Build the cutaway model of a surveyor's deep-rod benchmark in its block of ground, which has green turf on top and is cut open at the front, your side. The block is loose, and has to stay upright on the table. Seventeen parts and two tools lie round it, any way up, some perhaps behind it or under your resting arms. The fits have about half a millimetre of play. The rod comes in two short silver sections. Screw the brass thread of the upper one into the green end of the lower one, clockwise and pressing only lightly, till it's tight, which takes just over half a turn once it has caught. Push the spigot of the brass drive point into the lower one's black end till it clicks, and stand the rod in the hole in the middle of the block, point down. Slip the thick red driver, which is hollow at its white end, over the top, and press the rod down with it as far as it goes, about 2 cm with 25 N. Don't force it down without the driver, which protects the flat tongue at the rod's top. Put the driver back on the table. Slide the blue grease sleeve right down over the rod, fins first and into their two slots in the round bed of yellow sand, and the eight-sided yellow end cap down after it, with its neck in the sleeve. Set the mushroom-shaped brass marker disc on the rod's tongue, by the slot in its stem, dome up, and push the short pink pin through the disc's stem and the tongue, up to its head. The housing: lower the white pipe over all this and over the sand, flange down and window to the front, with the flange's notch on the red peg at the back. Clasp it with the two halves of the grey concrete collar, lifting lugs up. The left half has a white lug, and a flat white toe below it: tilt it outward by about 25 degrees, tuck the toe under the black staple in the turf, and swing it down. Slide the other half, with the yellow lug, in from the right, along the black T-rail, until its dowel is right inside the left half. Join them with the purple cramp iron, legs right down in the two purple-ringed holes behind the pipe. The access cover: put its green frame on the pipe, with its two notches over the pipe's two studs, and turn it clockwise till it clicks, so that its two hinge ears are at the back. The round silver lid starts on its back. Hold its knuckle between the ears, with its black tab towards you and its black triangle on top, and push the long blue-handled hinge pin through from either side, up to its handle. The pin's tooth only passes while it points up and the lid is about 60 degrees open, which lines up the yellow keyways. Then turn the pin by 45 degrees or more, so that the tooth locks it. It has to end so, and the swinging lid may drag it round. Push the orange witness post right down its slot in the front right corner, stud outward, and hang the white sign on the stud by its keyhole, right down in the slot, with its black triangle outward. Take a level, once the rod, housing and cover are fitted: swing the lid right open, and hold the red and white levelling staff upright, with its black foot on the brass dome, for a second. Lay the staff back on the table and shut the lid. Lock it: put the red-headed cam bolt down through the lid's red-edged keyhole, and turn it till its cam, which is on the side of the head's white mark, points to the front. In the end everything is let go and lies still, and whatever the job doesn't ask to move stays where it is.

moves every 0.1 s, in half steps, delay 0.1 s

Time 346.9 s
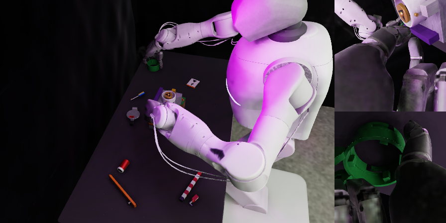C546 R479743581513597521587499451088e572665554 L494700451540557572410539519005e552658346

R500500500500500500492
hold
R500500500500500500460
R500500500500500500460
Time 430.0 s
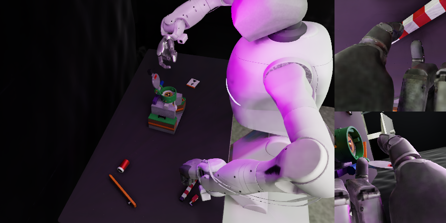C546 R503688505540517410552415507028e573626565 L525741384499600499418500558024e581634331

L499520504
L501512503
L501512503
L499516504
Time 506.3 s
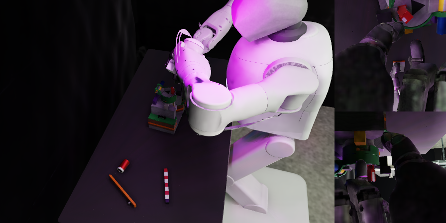C546 R516704500473587459584543535037e600636577 L507687475465593491474500597019e526629374

L502514501498500506500
L500512500497500507500
L501512498498500506500
L503510499499500504500
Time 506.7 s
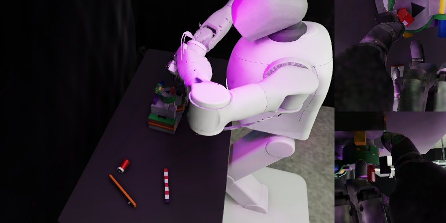C546 R516704500473587459584543535037e600636577 L507690475461591490474500597019e526630375

L502508501499500504500
L500508500498500506500
L500508500
L500508500499500504500
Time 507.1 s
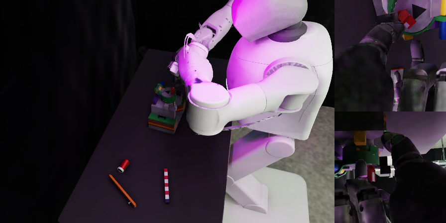C546 R516704500473587459584543535037e600636577 L507692475458590489474500597019e525630375

L500508500
L503508499499500504500
L501506498
L500506500498500506500
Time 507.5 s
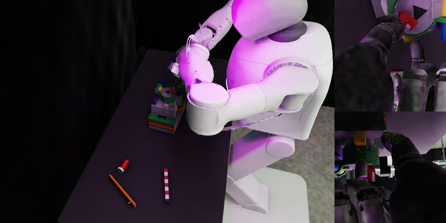C546 R516704500473587459584543535037e600636577 L507693475456589488474500597019e525631376

L500508500497500507500
L502508501498502506500
L502508501498500506500
L502506501500500506500
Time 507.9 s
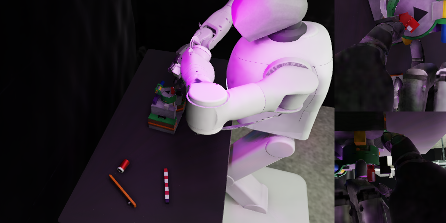C546 R516704500473587459584543535037e600636577 L507695475452587487474500597019e525631377

hold
hold
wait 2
L496506499
L495510496498500499500
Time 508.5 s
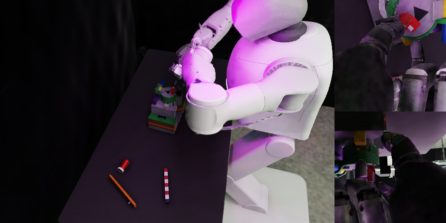C546 R516704500473587459584543535037e600636577 L507695475450586487475500597019e525632377

L495512496
L494510498499498497500
L496508499
L498506499e498488506
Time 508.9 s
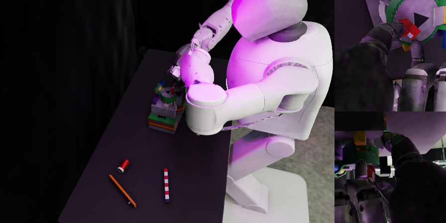C546 R516704500473587459584543535037e600636577 L506697474451586486473501596019e525632377

L498506499e500486506
L496506499
L498508499
L496506499
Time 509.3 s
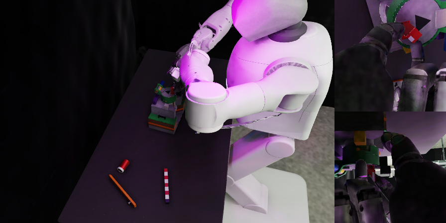C546 R516704500473587459584543535037e600636577 L506699474452586486474501596019e525631378

L496506499
L498504499
L498504499
L496506500e498490506
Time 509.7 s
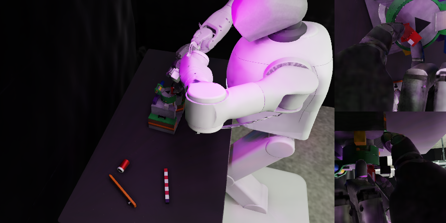C546 R516704500473587459584543535037e600636577 L505700474452586486474501596019e524631378

L496508499e499490508
L498506499
L498506499
L497504501
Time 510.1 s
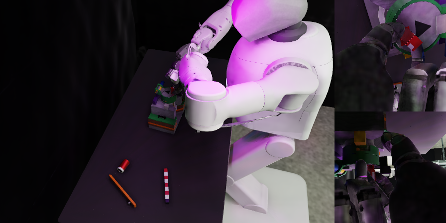C546 R516704500473587459584543535037e600636577 L504701474452586486473501596019e524630378

hold
hold
L500500500498500499495
L500500500498500499495
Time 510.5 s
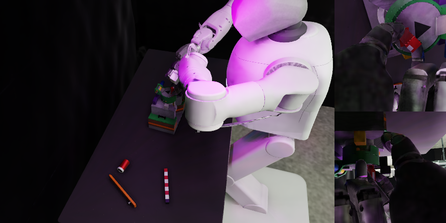C546 R516704500473587459584543535037e600636577 L504702474452586486473501596019e524630378

L500500500500500500482
L500500500500500500485
L500500500500500500491
L500500500500500500491
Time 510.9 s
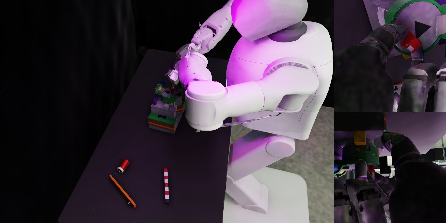C546 R516704500473587459584543535037e600636577 L504702474452586485474502596012e524630378

L500500500500500500491
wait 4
L500500500500508500491
L500500500500516500491
L499500497500524500491
L499500497500532500491
L501500498502534501491e506464496
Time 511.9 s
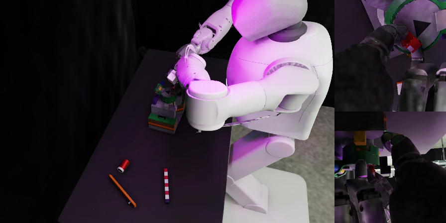C546 R516704500473587459584543535037e600636577 L504702474450586493488501599012e525627377

L501500498502532501491e506460500
L498500499500534500491
L498500499500534500491
L501500498499532502491
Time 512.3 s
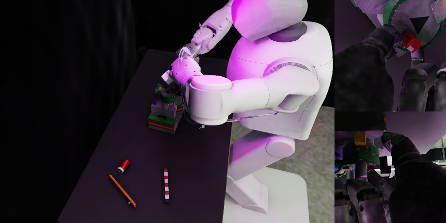C546 R516704500473587459584543535037e600636577 L504702474450586507514500599012e526622377

L501500498500532500491e503464514
L500500500500526500491e502456522
L498500499499520502491
L500500500500512500491
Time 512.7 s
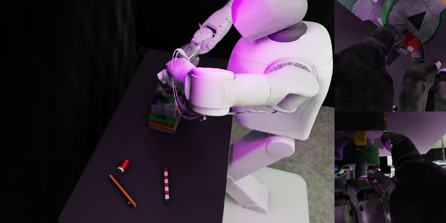C546 R516704500473587459584543535037e600636577 L504702474452586517534500594012e527617379

Le500490504
Le502490505
hold
hold
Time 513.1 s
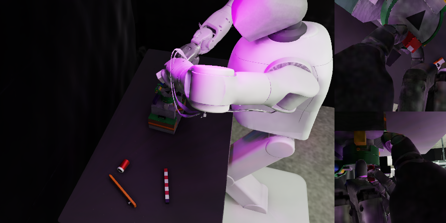C546 R516704500473587459584543535037e600636577 L504702474453586519538500593012e527615380

hold
L500500500500500500514
L500500500500500500507
hold
hold
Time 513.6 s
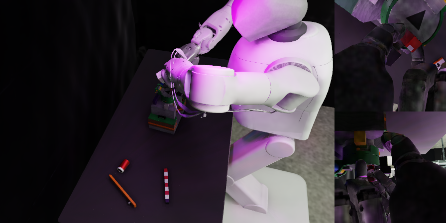C546 R516704500473587459584543535037e600636577 L504702474453586519538500593017e527615380

hold
hold
L500500500500500500505
L500500500500500500505
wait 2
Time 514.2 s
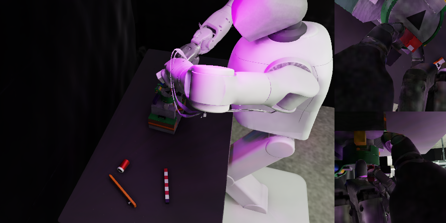C546 R516704500473587459584543535037e600636577 L504702474453586519538500593019e527615380

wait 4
L505488498e509468510
L510478495e514456509
L513476494
L513476494
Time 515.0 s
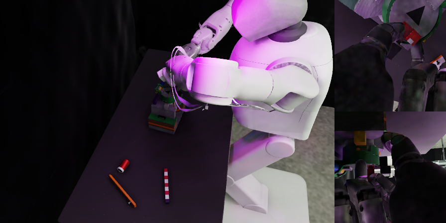C546 R516704500473587459584543535037e600636577 L506699473453586519538500593019e529610381

L506484496
L503482499e512470509
L501474498e515462510
L500470500
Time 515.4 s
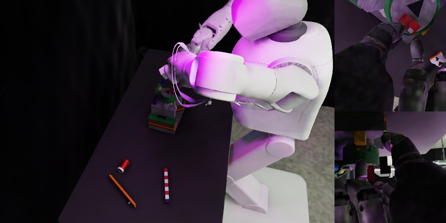C546 R516704500473587459584543535037e600636577 L507693472453586519537500593019e531605380

L500474500
L500472500
L500472500e515474501
L498472499e516472504
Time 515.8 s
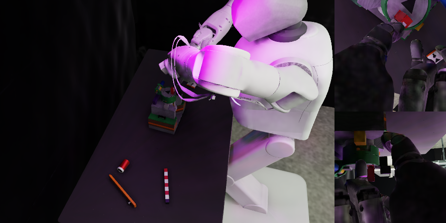C546 R516704500473587459584543535037e600636577 L507688472453586519537500593019e533601380

L500478500
L501490498
hold
hold
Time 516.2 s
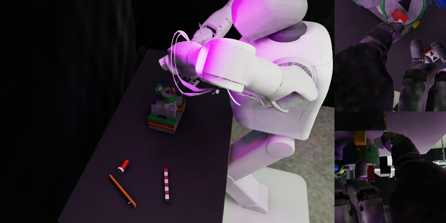C546 R516704500473587459584543535037e600636577 L507685472453586519537500593019e535598380

hold
L497500501503496499500e499502497
L490500505509488493500e496510494
L477500509516478485500e492520488
L464500510524466477500e489530483
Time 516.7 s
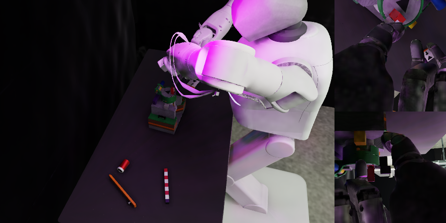C546 R516704500473587459584543535037e600636577 L506685473455587520531494595019e534600379

L448502506530454471500e488538476
L430506497534444468500e487546472
L413512482537436465500e489552468
L397522463538428463500e492556465
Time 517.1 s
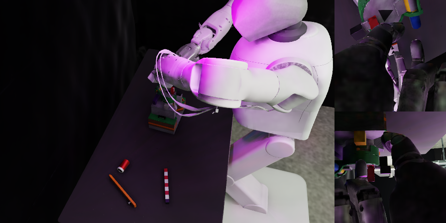C546 R516704500473587459584543535038e600636577 L493685474466590527491469595019e532608374

L383536436536420462500e496558464
L377552408534414462500e502560462
L380570377529408462500e507560460
L392588350525406462500e511558459
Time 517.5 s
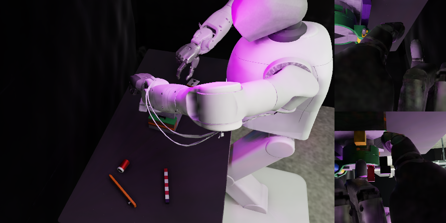C546 R516704500473587459584543535038e600636577 L467694458474591533430459558019e532621366

L412600325521408463500e515556461
L436608309515410465500e521552463
L462610303510412468500e522546465
L488606307507418471500e523540468
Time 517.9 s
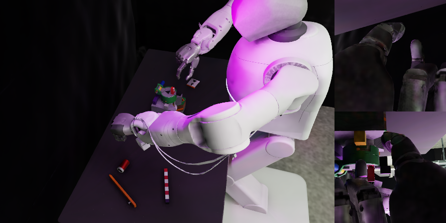C546 R516704500473587459584543535038e600636577 L450715420477593529403478492019e535632358

L509596319506428474500e523534473
L524582342502438477500e522528476
L530566370500450483500e518522481
L527546406501464487500e514514486
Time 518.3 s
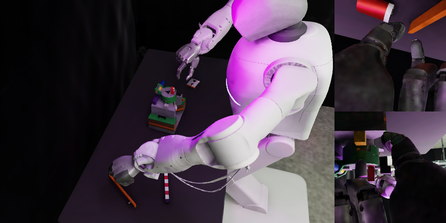C546 R516704500473587459584543535038e600636577 L452734383481596521417496444019e539639353

L519526445499480491500e509508493
L508510479499492497500e503504497
hold
hold
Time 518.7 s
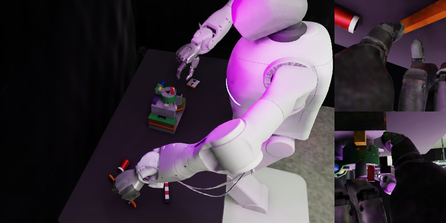C546 R516704500473587459584543535038e600636577 L455739373483597518425500434019e541640351

hold
hold
L497488503
L495476507
L495472507
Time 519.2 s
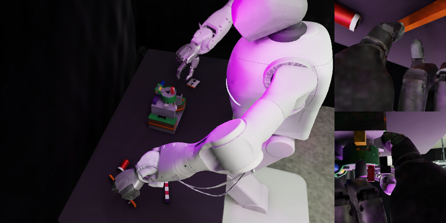C546 R516704500473587459584543535038e600636577 L455738374483597519426500433019e541640351

L496474505
L497482503
L497496501e489486511
L497508501e484488515
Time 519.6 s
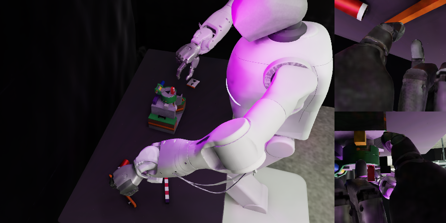C546 R516704500473587459584543535038e600636577 L454734375483597519426500433019e542638350

L495508507
L499508504
L499508502
L497508503
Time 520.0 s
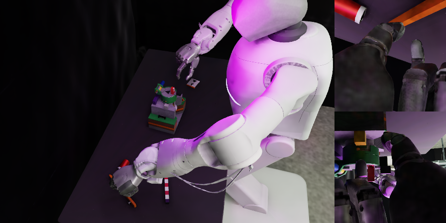C546 R516704500473587459584543535038e600636577 L454735375483597518426500433019e540637352

L497508503
L499508504e486492514
L499506504e485490516
L496504505
